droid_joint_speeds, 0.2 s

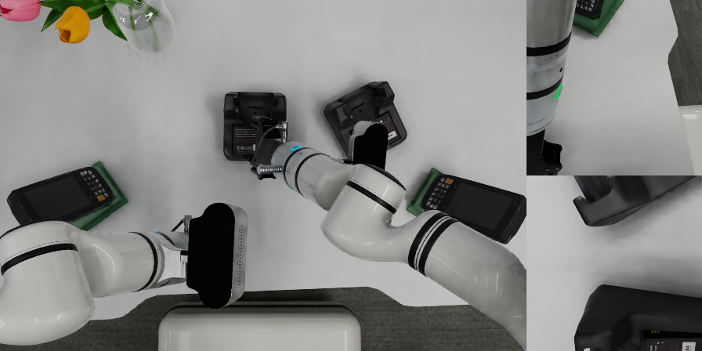R joints 62 110 -157 -45 -112 -26 -34, 433 2 52, 35 35 -87, -93 5 -35, 46. L joints -57 -82 150 95 101 48 -152, 269 34 157, -1 -42 -91, -100 6 -2, 60. Camera 296 -4 878, 10 -1 -99, -3 -100 0

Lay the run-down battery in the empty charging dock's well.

[0.03, 0.02, -0.01, 0.02, -0.02, -0.03, 0.05, 0.00, 0.41, 0.67, -0.03, 0.50, -0.03, -0.25, 0.76, 0.00]
